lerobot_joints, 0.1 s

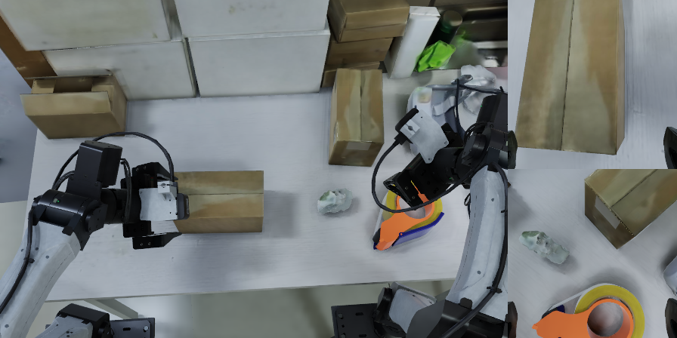R joints -25 70 70 -75 -28 -63, 243 -305 208, 40 34 -85, 67 -74 2, 98. L joints -18 63 47 -46 31 67, 215 117 149, 22 -62 -75, -96 -3 -26, 98. Camera -85 -13 990, 40 -3 -92, -6 -100 0
{"right_j1.pos": -24.5, "right_j2.pos": 69.9, "right_j3.pos": 70.2, "right_j4.pos": -75.4, "right_j5.pos": -27.9, "right_j6.pos": -62.9, "right_grip.pos": 99, "left_j1.pos": -18.3, "left_j2.pos": 63.2, "left_j3.pos": 47.3, "left_j4.pos": -45.8, "left_j5.pos": 31.4, "left_j6.pos": 67.3, "left_grip.pos": 99}

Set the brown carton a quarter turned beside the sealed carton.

{"right_j1.pos": -28.6, "right_j2.pos": 70.7, "right_j3.pos": 72.2, "right_j4.pos": -78.6, "right_j5.pos": -27.8, "right_j6.pos": -62.3, "right_grip.pos": 100, "left_j1.pos": -18.4, "left_j2.pos": 63.2, "left_j3.pos": 49.0, "left_j4.pos": -45.8, "left_j5.pos": 31.7, "left_j6.pos": 68.1, "left_grip.pos": 100}
